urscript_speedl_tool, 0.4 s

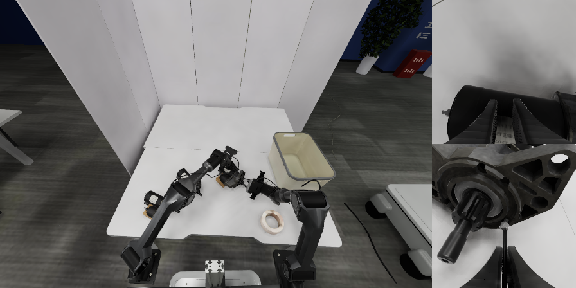R 217 852 518, -41 57 71, 39 -60 70, 3. L 97 818 605, 31 86 39, 78 0 -63, 13. Camera 913, 1 72 69, 100 -2 0

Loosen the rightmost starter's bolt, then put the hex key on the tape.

speedl(in_tool([-0.028, -0.015, -0.060, 0.02, 0.02, 0.11]), a=5) # right
rq_move(255) # right
speedl(in_tool([0.001, -0.001, 0.001, 0.00, 0.00, 0.00]), a=5) # left
rq_move(223) # left
